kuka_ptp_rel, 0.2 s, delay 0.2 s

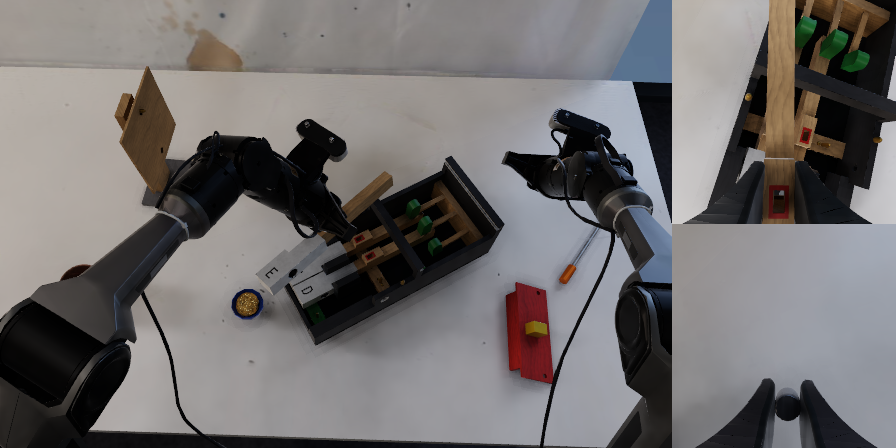R joints -8 114 -78 2 28 16, 491 -315 100, 52 -2 -85, -31 -94 -16, 13. L joints -30 105 -87 -25 54 24, 366 24 186, 19 -46 -87, -68 -70 22, 16. Camera -7 6 875, 46 2 -89, 3 -100 0

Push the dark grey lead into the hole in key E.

R: PTP_REL {A1 2.37, A2 -3.01, A3 3.38, A4 4.24, A5 -3.44, A6 1.20}
R: GRIP(0.0)
L: GRIP(0.0)
